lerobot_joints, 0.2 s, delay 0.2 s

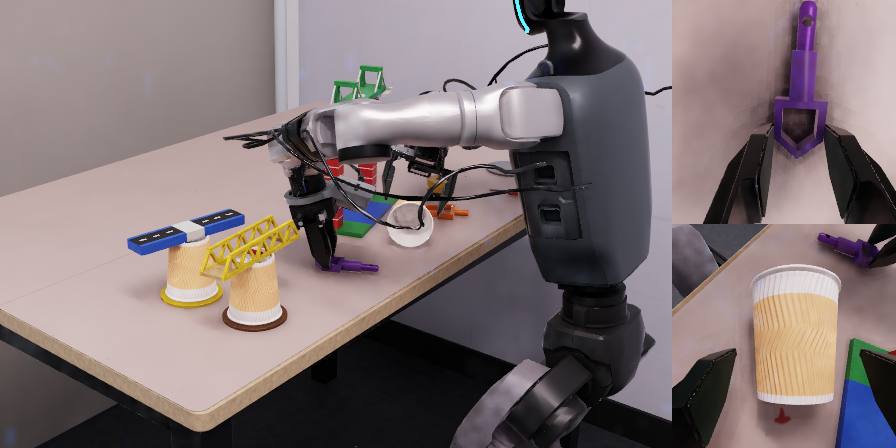R joints -51 -42 43 7 12 -9 71, 238 -15 53, -23 72 -65, 82 50 26, 81. L joints -86 62 -95 32 -5 -54 -69, 260 178 18, -22 -12 -97, -44 90 -2, 32. Camera -489 1169 564, 55 -75 -37, -80 -60 1
{"right_j1.pos": -51.5, "right_j2.pos": -41.9, "right_j3.pos": 42.6, "right_j4.pos": 6.9, "right_j5.pos": 11.8, "right_j6.pos": -9.3, "right_j7.pos": 71.4, "right_grip.pos": 98, "left_j1.pos": -86.2, "left_j2.pos": 62.2, "left_j3.pos": -94.6, "left_j4.pos": 32.4, "left_j5.pos": -4.8, "left_j6.pos": -53.9, "left_j7.pos": -68.5, "left_grip.pos": 39}

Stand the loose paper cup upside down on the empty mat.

{"right_j1.pos": -51.3, "right_j2.pos": -38.3, "right_j3.pos": 44.6, "right_j4.pos": 11.8, "right_j5.pos": 9.1, "right_j6.pos": -11.9, "right_j7.pos": 69.8, "right_grip.pos": 100, "left_j1.pos": -86.2, "left_j2.pos": 62.2, "left_j3.pos": -94.6, "left_j4.pos": 32.5, "left_j5.pos": -4.8, "left_j6.pos": -53.9, "left_j7.pos": -68.5, "left_grip.pos": 24}
